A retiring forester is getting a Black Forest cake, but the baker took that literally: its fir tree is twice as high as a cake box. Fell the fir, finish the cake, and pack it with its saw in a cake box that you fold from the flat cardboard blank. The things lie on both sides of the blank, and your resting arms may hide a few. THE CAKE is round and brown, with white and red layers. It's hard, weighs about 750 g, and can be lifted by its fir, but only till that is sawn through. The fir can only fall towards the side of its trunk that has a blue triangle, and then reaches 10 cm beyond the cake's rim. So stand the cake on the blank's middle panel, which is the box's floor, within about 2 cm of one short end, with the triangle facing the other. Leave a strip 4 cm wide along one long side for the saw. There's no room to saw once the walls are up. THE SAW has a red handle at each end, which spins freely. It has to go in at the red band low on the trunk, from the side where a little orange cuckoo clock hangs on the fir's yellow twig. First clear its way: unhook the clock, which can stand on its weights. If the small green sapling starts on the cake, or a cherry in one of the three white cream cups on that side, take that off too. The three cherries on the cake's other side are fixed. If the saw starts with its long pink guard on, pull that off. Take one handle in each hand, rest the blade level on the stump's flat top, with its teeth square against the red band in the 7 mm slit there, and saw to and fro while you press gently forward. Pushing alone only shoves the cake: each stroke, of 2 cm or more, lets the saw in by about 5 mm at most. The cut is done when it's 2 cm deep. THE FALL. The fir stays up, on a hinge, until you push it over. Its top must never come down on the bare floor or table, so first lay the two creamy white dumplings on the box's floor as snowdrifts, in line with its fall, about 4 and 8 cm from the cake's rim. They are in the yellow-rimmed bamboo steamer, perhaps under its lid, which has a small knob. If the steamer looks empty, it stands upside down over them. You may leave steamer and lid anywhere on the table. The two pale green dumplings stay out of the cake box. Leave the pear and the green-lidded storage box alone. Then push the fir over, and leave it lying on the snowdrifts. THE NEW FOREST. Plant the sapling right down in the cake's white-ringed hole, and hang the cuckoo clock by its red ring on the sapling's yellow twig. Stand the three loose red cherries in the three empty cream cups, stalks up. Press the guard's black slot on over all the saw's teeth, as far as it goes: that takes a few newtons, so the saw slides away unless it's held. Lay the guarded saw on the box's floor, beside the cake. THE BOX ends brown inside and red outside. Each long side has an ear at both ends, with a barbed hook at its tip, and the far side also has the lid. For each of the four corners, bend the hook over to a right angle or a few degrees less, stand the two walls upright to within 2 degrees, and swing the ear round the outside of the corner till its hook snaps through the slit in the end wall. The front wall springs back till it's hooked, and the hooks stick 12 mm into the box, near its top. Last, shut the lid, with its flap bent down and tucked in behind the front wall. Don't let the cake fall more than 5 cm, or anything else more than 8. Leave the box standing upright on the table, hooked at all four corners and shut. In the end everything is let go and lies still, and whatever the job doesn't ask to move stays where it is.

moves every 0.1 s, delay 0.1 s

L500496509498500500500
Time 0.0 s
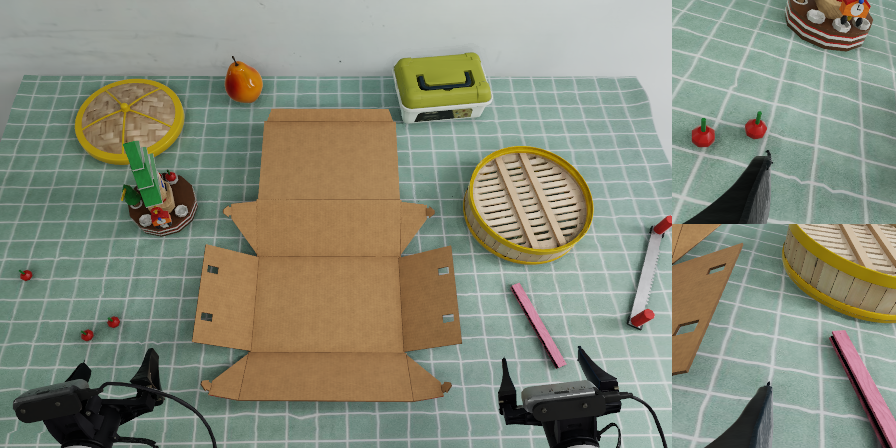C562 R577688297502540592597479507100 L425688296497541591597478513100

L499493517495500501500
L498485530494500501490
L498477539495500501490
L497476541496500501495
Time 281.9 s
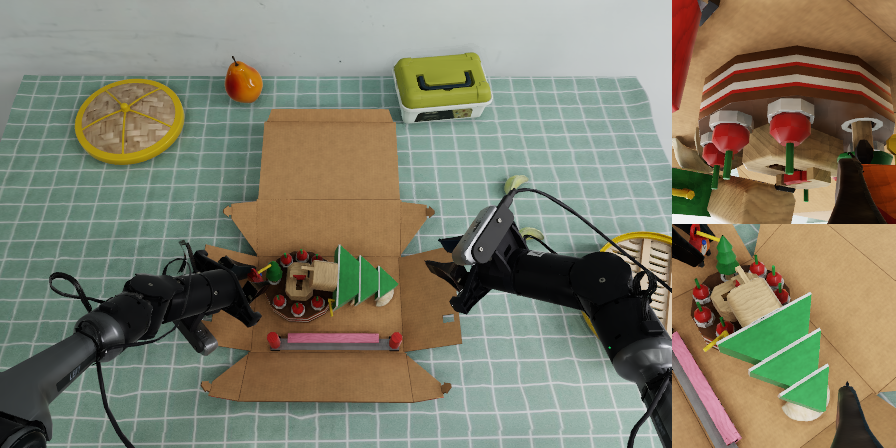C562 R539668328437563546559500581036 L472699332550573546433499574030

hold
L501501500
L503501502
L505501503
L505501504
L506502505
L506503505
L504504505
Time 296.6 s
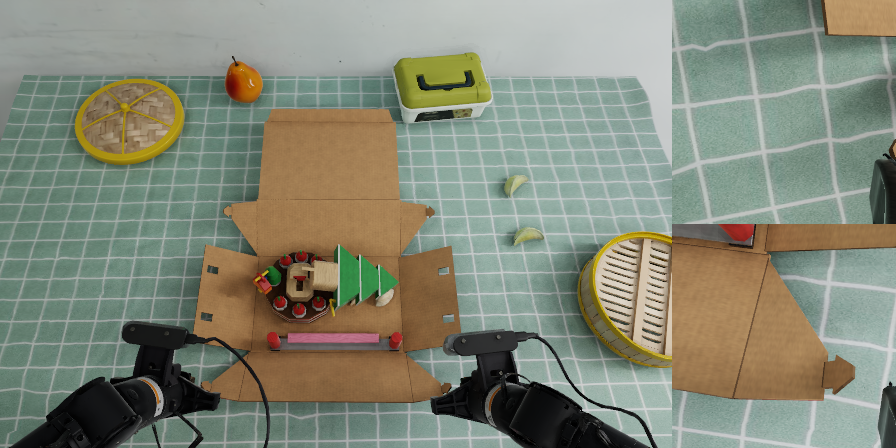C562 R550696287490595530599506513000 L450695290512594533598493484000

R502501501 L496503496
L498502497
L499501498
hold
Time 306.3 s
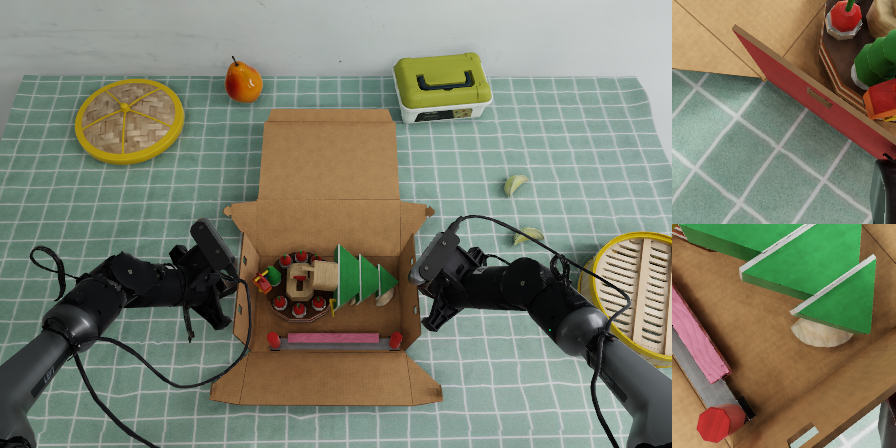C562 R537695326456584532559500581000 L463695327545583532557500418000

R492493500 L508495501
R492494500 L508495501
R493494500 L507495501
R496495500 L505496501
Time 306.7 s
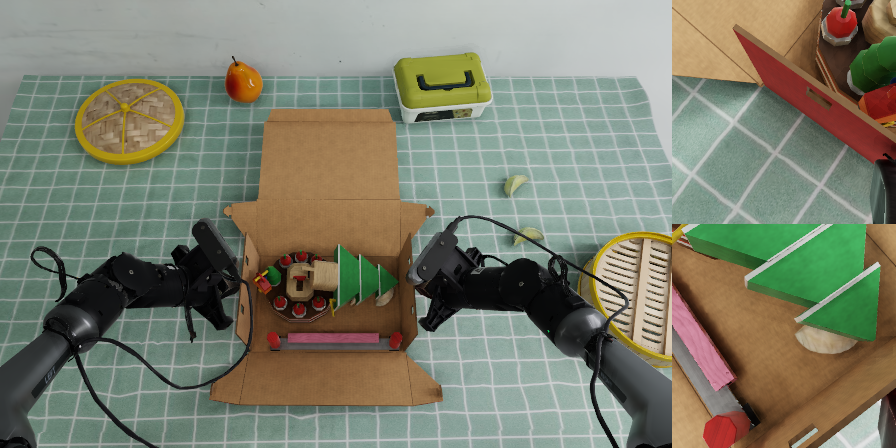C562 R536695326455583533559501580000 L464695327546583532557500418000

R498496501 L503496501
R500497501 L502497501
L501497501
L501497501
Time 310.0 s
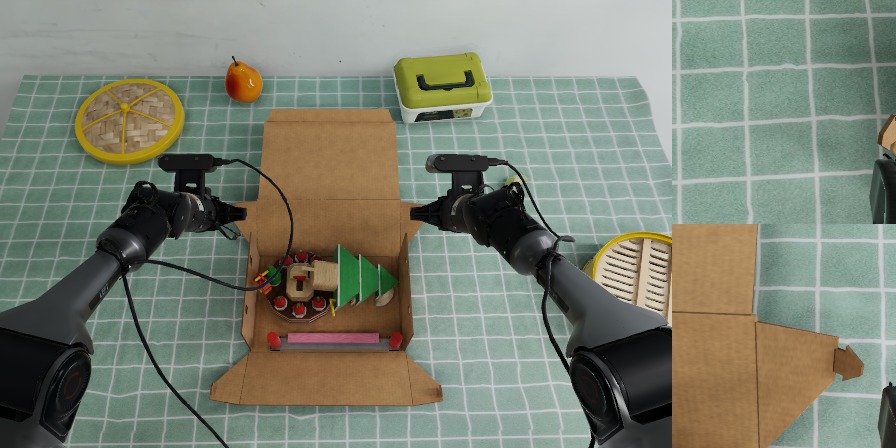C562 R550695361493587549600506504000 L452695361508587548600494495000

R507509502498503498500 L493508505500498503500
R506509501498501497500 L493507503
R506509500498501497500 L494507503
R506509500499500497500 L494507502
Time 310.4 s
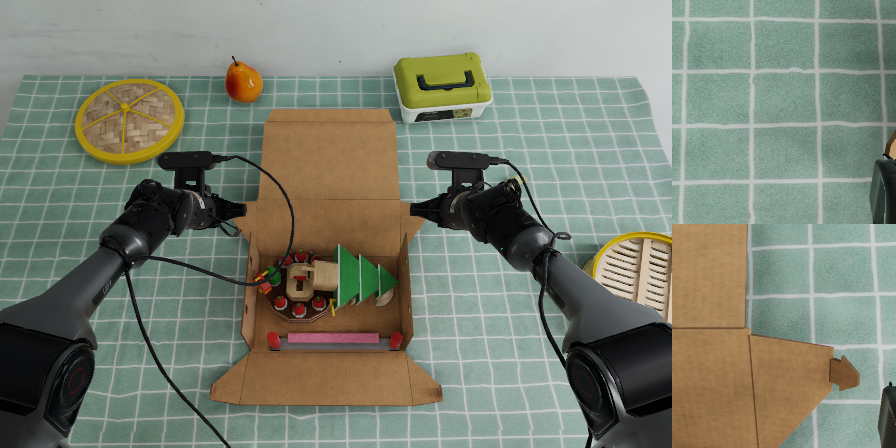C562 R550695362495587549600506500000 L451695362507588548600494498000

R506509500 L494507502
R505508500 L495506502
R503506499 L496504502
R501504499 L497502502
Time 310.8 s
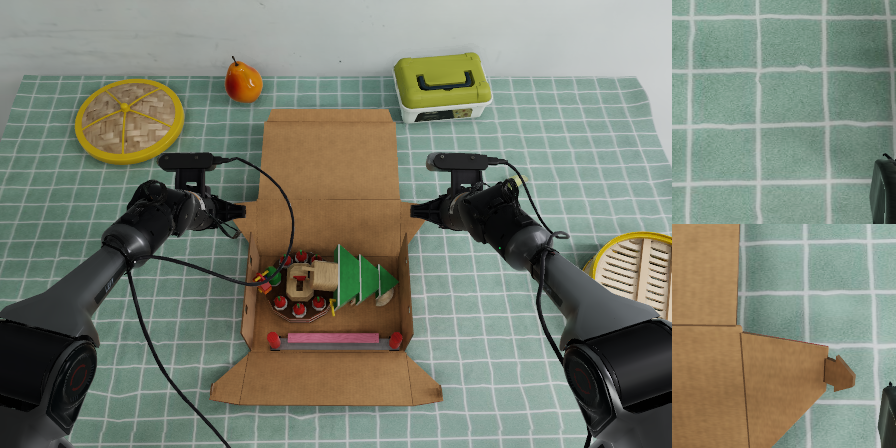C562 R551696361497588548600503501000 L450697362505588547600496497000

L498501501
hold
hold
hold
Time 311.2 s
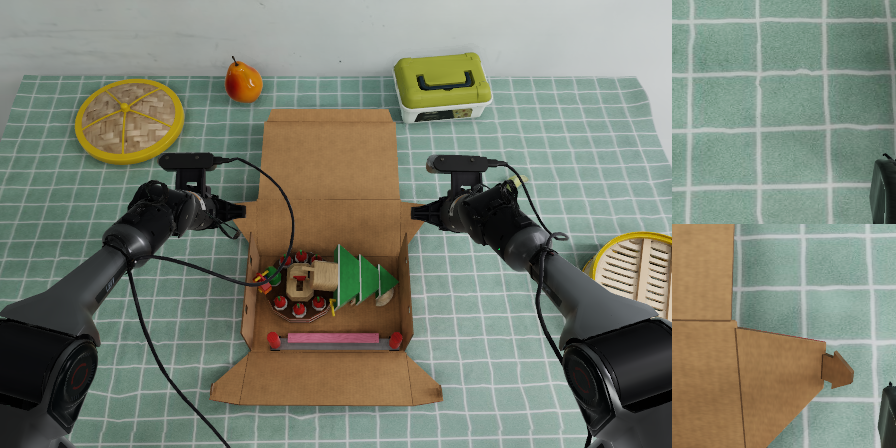C562 R551697361497588548600503501000 L450697363505588548600496497000

hold
hold
R501506505500501499500 L497507505
R502513509 L495513509
R502516512500502498500 L495518512
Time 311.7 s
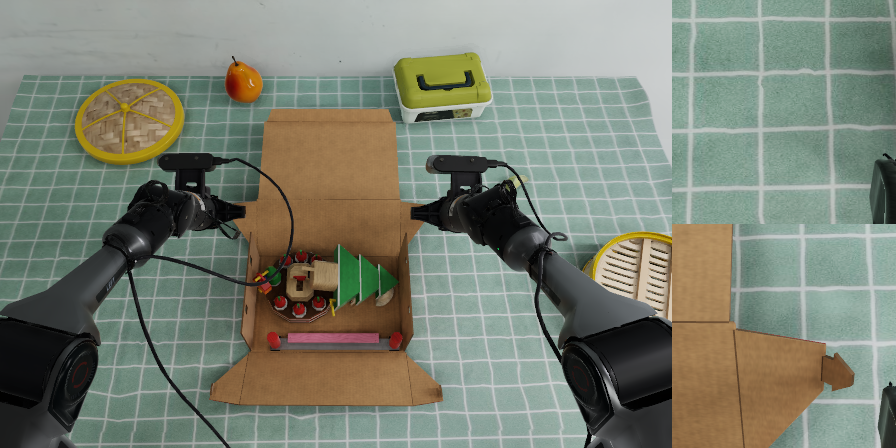C562 R551699362498588547600502500000 L450698363504588548600496497000

R501515514 L497518513
R500507512 L500511511
R496502509 L506505509
R493500507 L511501508
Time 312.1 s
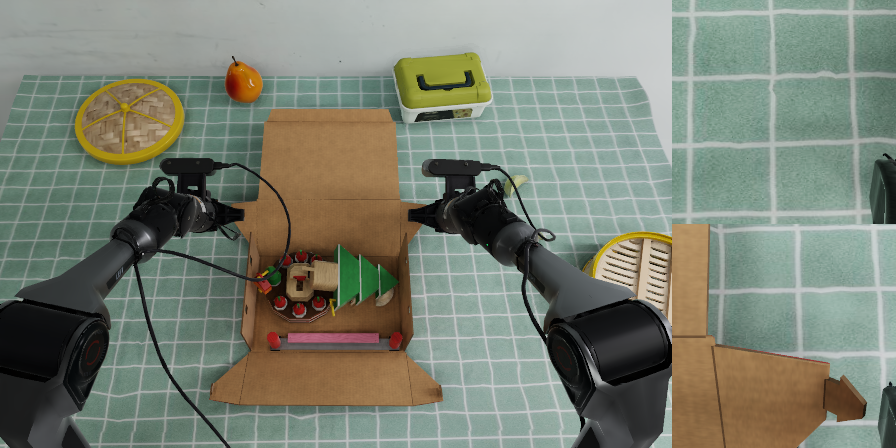C562 R552704364500589546600501499000 L448705366504588547600497497000

R493498506 L510498506
R492496504 L511496504
R491495503 L512494502
R490494502 L513494501
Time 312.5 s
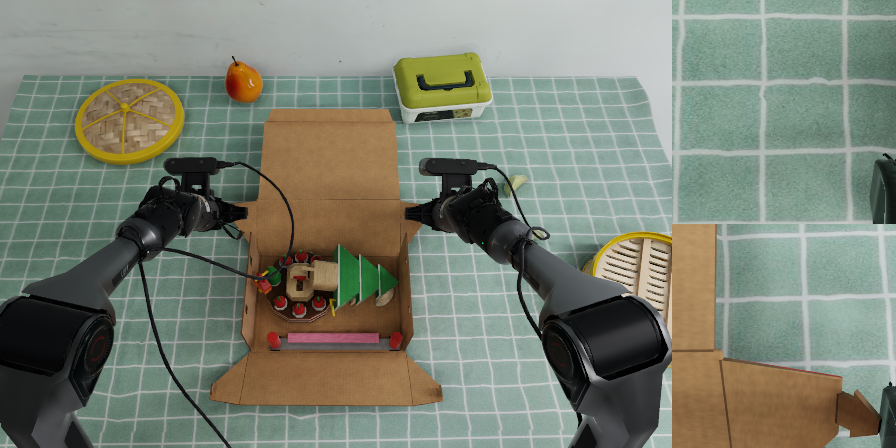C562 R550705365500588547600501498000 L449706367504588547600497498000

R490496501 L514495501
R490497501 L513496502
R490498501 L514496502
R494499501 L512498501
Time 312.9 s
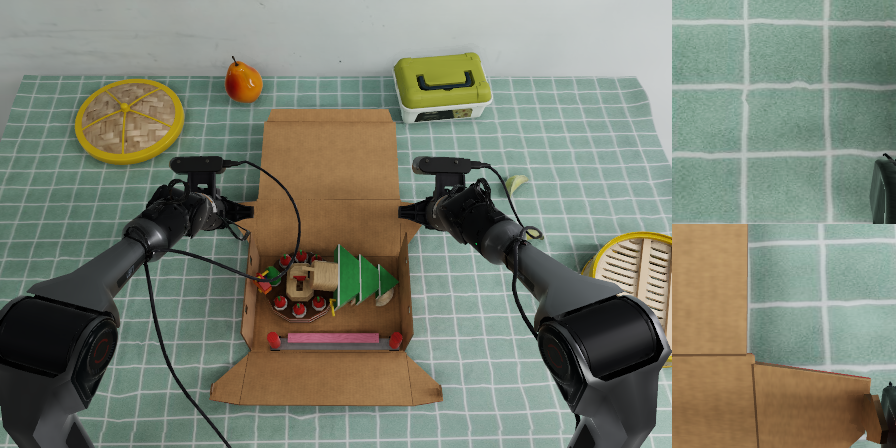C562 R547704366500588548600501499000 L452705367504588548600496498000

R497498500 L508499500
R499498500 L505498500
R499498500 L504498500
R499498500 L504498500
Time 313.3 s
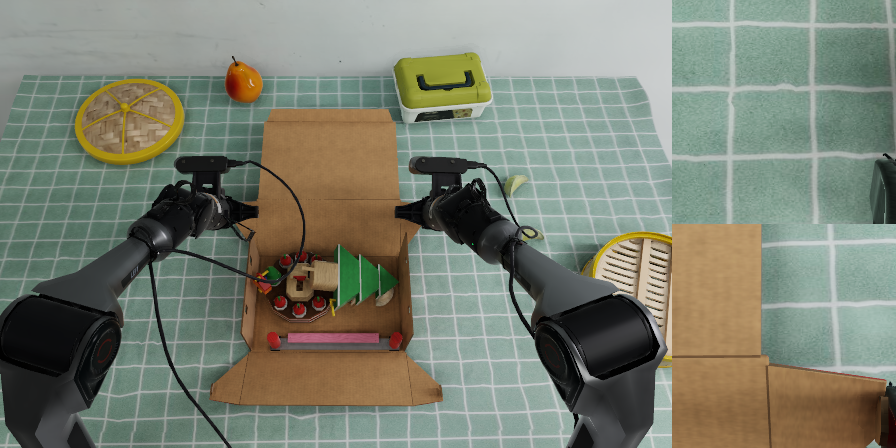C562 R546704366500588548600501499000 L454705367504587548600496498000

R499498500 L504498499
L503498499
L502499499
hold
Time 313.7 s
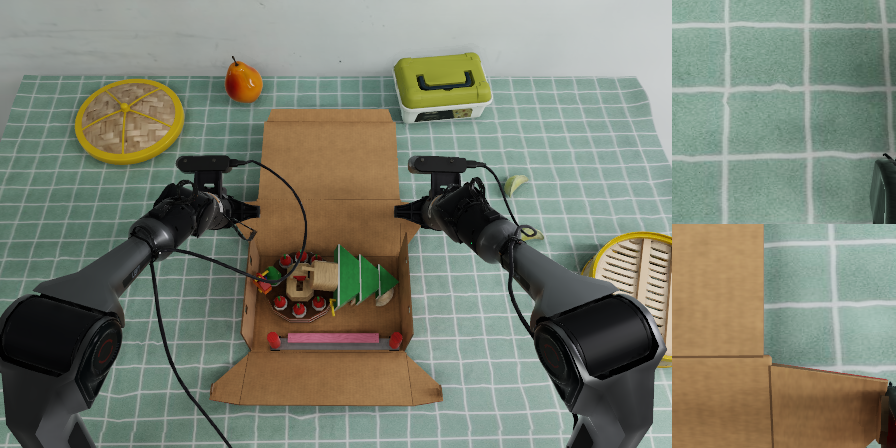C562 R546704366500588548600501498000 L454705367504588548600496497000

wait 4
R506495501 L494495500
R512490501 L488490501500500499500
R513488504500499500500 L487489504500501499500
R512487507501497500500 L487487507501503499500
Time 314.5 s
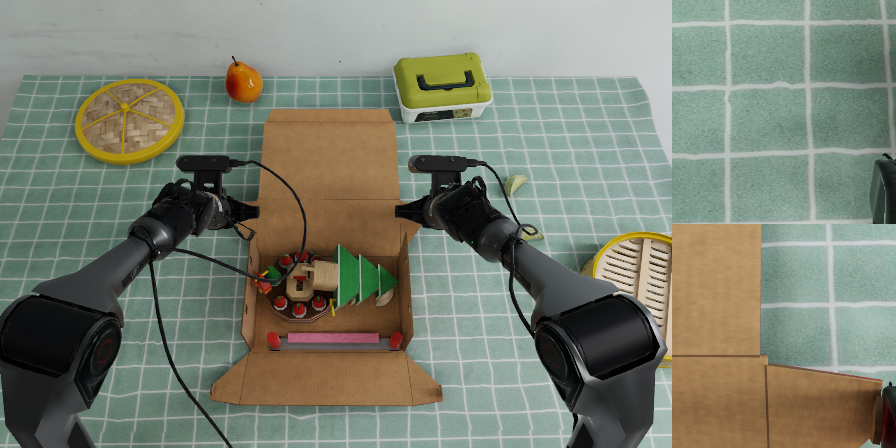C562 R547703366500588547600500499000 L454704367504588547600497496000

R507487518504491502500 L492491516501508499500
R503489526505485503500 L496495523502513499500
R498491533507481504500 L501499529503518498500
R493494536508480504500 L505503531503520498500
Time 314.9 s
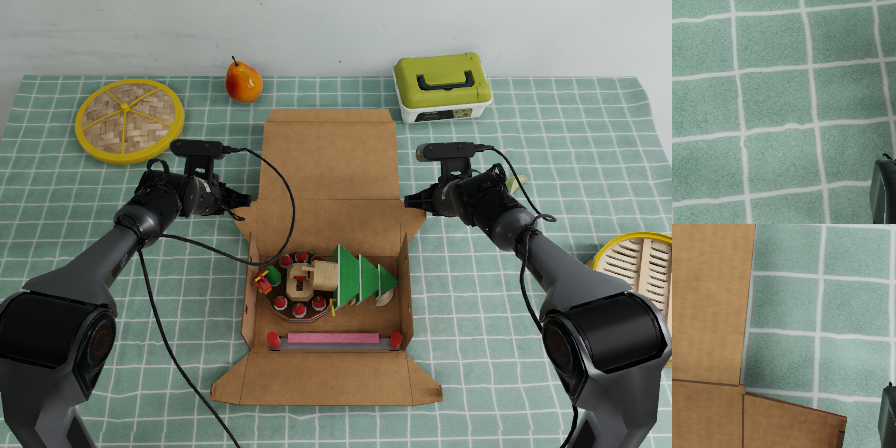C562 R549700372494587549599501511000 L452701373511587548599496486000

R491496534508480504500 L509503532505521497500
R491496533509480504500 L510502532506521496500
R491496532510480505500 L510500531508520495500
R491497532510480505500 L510499530509519494500
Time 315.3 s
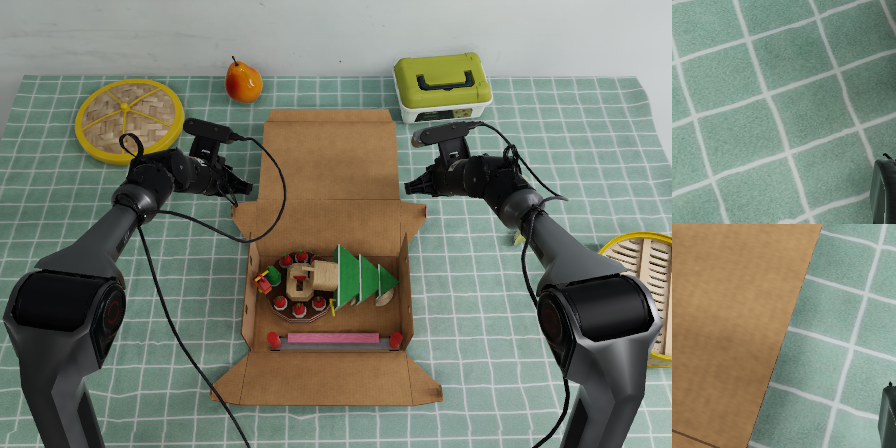C562 R546700382477582552594505534000 L456702384526584548592494462000

R491498530510480506500 L509498528511518494500
R491499527510480506500 L508497527511518494500
R491499524511480506500 L507497526512518494500
R491499522511481506500 L506497524512516493500
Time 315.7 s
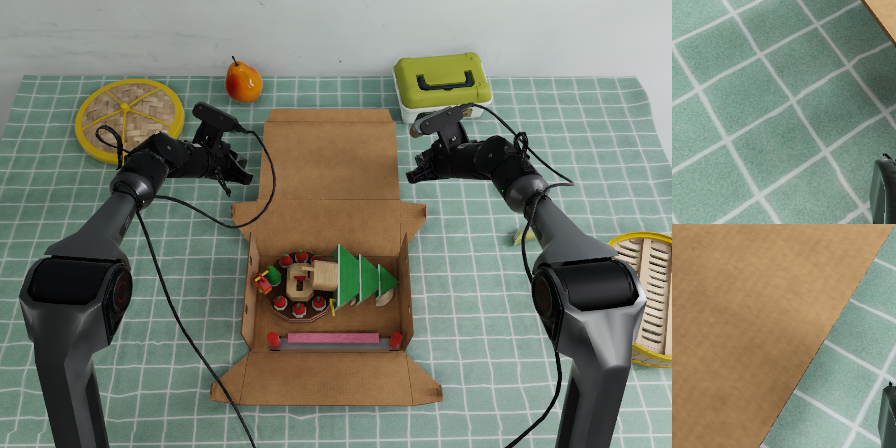C562 R542700393460575553583506555000 L460702393542576550581493442000

R494498515508487505500 L503498516509511495500
R495497512507488505500 L502498513508510495500
R496497511507489505500 L502498512507509495500
R497497511507490505500 L502498511508509495500
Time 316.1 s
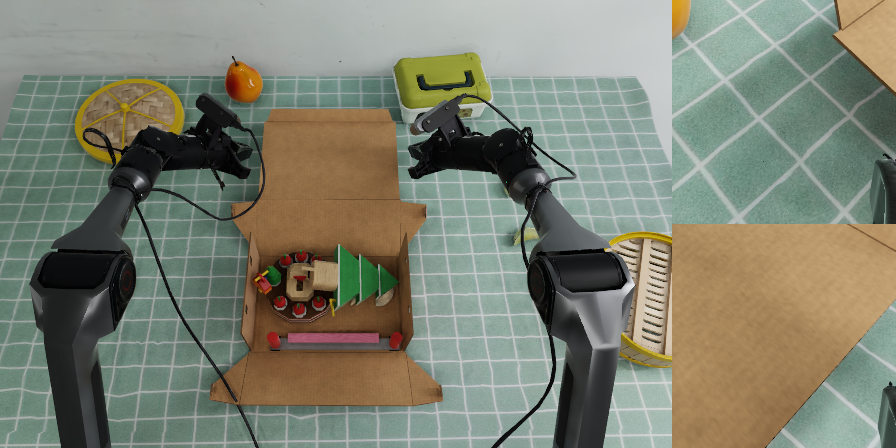C562 R540701398448567552573504568000 L462702399553568551572496431000

R498498509506492504500 L501498509506507496500
R498498508506493504500 L500498508506506496500
R499497508506493504500 L500498508505505495500
R499497508506492504500 L500498508506506495500
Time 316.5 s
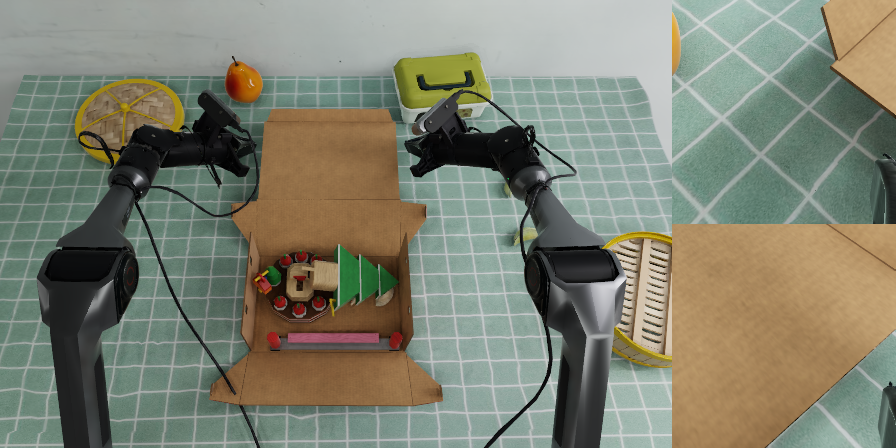C562 R538702402440562551566501575000 L464702402560562551565499424000

R499497508506492505500 L500498508506506495500
R500496505504495504500 L499498505504504496500
R501496503502498503500 L498497503502502497500
R501495501 L497497501
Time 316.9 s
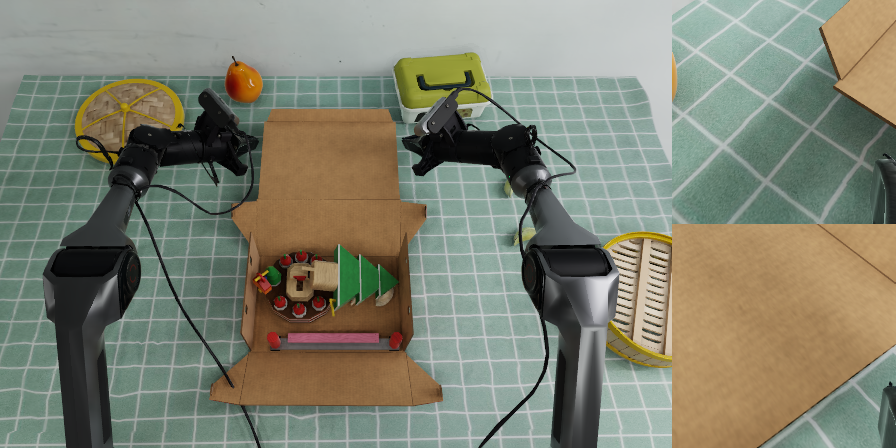C562 R537702404435558549560499580000 L464703405565558550560501420000

R502495501 L496497501
R502496501 L496498501
R502496501 L496498501
R502496501 L497499501
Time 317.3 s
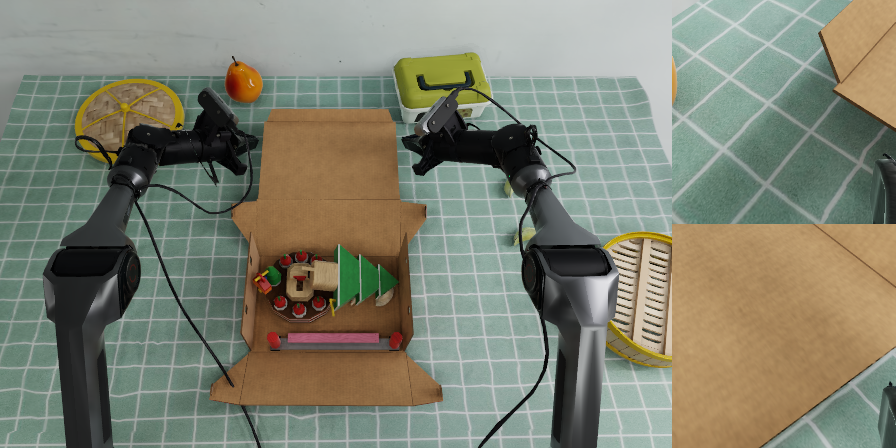C562 R537702404434557549560499580000 L464702405565557550560501420000

R502498500
hold
hold
hold
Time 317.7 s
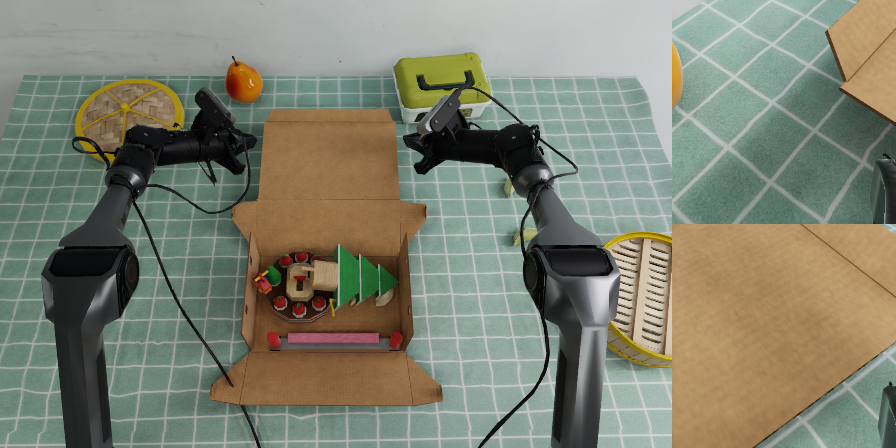C562 R538701404434556550560500580000 L464702405566556550561500420000

hold
R499505500 L501505500
R498511500 L503511501
R496514500 L505513501
R494518500 L508514501
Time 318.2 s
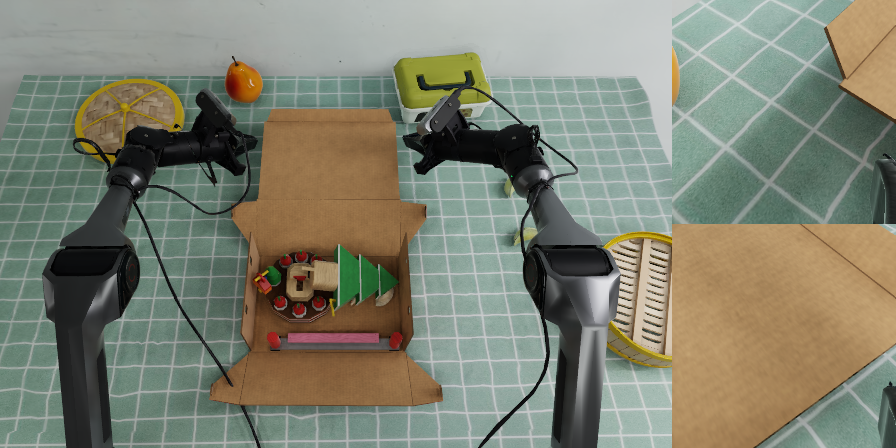C562 R537702404433556550560499580000 L464703405566556550560500420000

R490515500 L510511501
R489511501 L512508501
R488507501 L513506500
R490506501 L510505500
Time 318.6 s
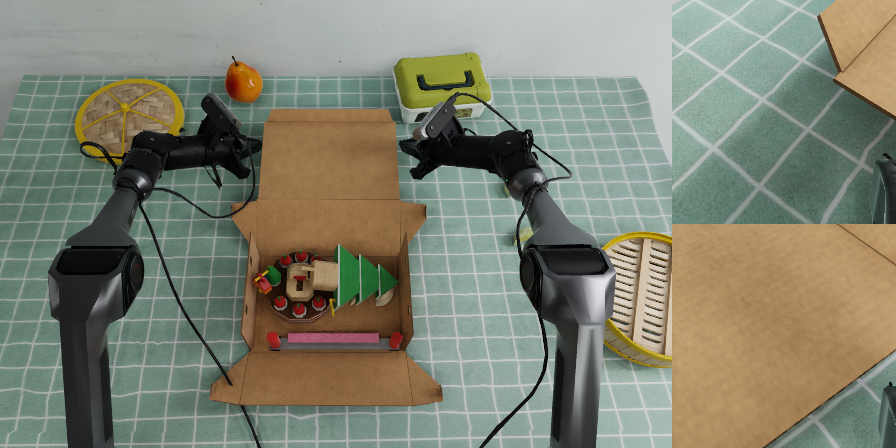C562 R536705404433556549559500581000 L466706405567555550560500420000

R491506501 L509505500
R491506502 L509505500
R490505502 L510505500
R491505501 L509504500
